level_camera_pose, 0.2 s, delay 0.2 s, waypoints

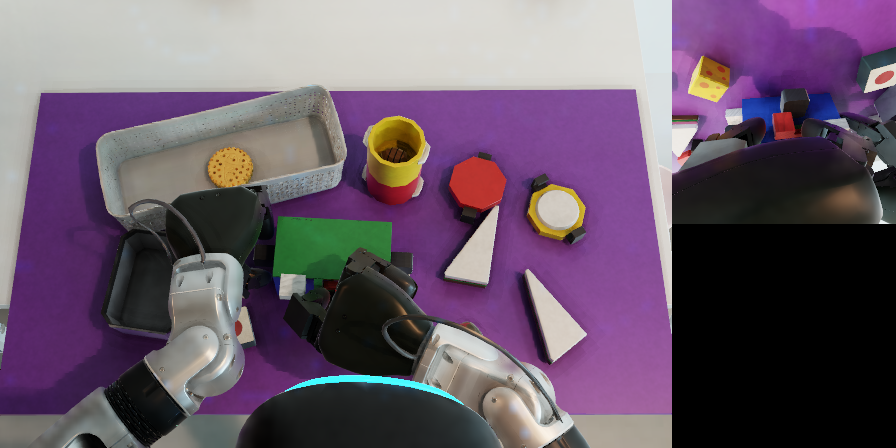R -2 793 241, -16 85 50, -99 -17 -3, 34, tips -31 63 135, -31 104 128, -56 41 57. L -85 811 293, 27 96 3, 5 -4 100, 32, tips 3 63 132, 5 102 135, 44 42 57. Camera 855, -1 93 37, 100 1 0
R500698310484585550401483497034t500500500i500500500m500500500 L479703323527596503505496600032t500500500i500500500m500500500

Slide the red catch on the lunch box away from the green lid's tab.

R499699311484585551401483498030t500499500i500501500 L479704323527596502505496600000t497509498i498492498
